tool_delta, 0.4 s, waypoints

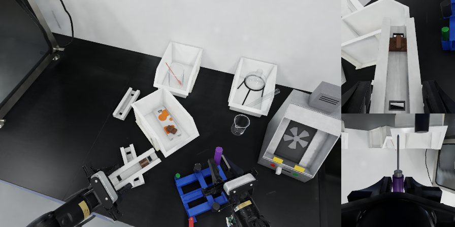R 139 628 235, -37 7 93, -93 0 -37, 18. L -136 637 191, 56 49 67, 52 42 -74, 47. Camera 790, 0 84 54, 100 -1 0

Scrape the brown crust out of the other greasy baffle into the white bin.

R480502522495496506482 L521448507506480493456
